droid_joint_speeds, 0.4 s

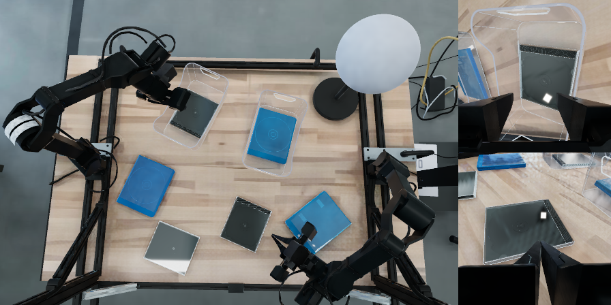R joints 53 125 79 -45 58 89, -219 -117 65, 52 69 -51, 80 -59 1, 0. L joints 46 90 61 -47 24 -23, 179 193 121, -12 -45 -88, 37 80 -46, 54. Camera -146 25 1012, 20 0 -98, 2 -100 0

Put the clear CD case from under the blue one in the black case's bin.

[0.00, 0.00, 0.00, 0.00, 0.00, 0.00, 1.00, -0.18, -0.05, 0.22, -0.20, -0.08, -0.24, 0.24]
